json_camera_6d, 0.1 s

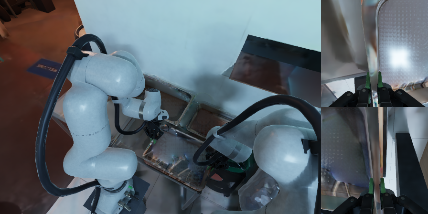R 275 338 946, -31 74 59, 86 49 -16, 13. L -43 209 1055, -1 87 50, 87 25 -43, 13. Camera 1066, 0 -60 -80
{"right": {"position": [0.275, 0.338, 0.946], "rotation": [0.408, -0.458, 0.790, 0.859, 0.486, -0.162], "gripper": 0.013}, "left": {"position": [-0.043, 0.209, 1.055], "rotation": [0.495, -0.428, 0.756, 0.869, 0.251, -0.427], "gripper": 0.013}}

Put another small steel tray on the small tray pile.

{"right": {"position": [0.282, 0.336, 0.959], "rotation": [0.405, -0.449, 0.796, 0.857, 0.489, -0.160], "gripper": 0.000}, "left": {"position": [-0.036, 0.204, 1.066], "rotation": [0.491, -0.409, 0.769, 0.871, 0.250, -0.423], "gripper": 0.000}}
